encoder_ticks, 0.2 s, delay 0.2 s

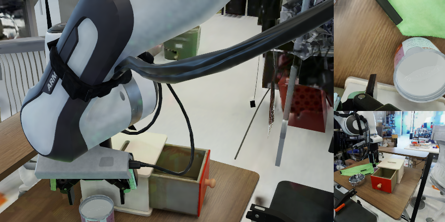R joints 29 45 -29 -108 29 147 44, 628 -7 70, 2 -7 -100, 88 47 -1, 90. Camera 258 426 571, 40 -78 -48, -89 -46 0
2378,2560,1718,816,2375,3720,2550,90

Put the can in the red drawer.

2365,2590,1734,829,2387,3753,2544,91
